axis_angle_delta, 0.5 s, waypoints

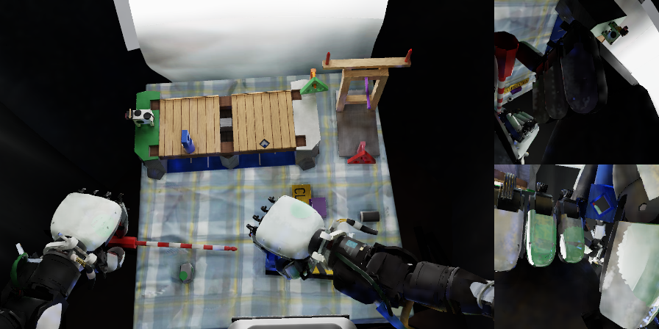R 319 6 69, -43 56 -71, -72 -69 -11, 18, tips 51 98 65, 57 57 70, 29 84 -6, 46 77 -14, 60 74 -27. L 341 271 94, -3 -41 -91, 100 -10 1, 18, tips 25 -92 77, 28 -52 82, 19 -76 9, 36 -75 -1, 51 -74 -12. Camera 165 -7 924, 36 6 -93, 1 -100 -6

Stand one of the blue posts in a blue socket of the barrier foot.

right position: 0.2 -0.1 -1.0; rotation: -0.05 -0.19 -0.98 0.4; gripper: 0.0
left position: 0.0 0.0 0.0; gripper: 0.0; thumb: 0.0 0.0 0.0; index: 0.0 0.0 0.0
